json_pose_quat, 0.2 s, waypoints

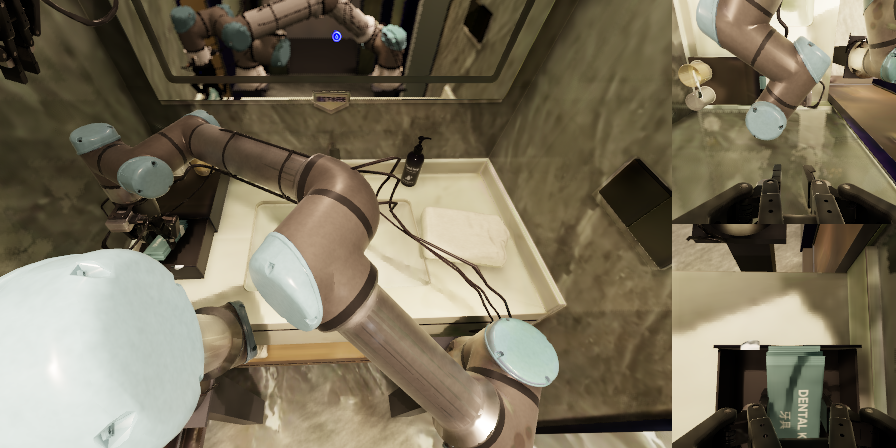R 320 429 98, -14 0 -99, -2 100 0, 48. L 319 418 551, 0 37 -93, -100 0 0, 24. Camera -113 4 751, 60 -5 -80, -5 -100 2
{"right": {"position": [0.320, 0.429, 0.098], "rotation": [0.069, 0.008, -0.998, -0.001], "gripper": 0.048}, "left": {"position": [0.319, 0.418, 0.551], "rotation": [0.134, -0.695, 0.694, 0.134], "gripper": 0.024}}

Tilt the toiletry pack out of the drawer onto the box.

{"right": {"position": [0.286, 0.428, 0.134], "rotation": [0.057, 0.008, -0.998, 0.001], "gripper": 0.008}, "left": {"position": [0.320, 0.418, 0.552], "gripper": 0.025}}
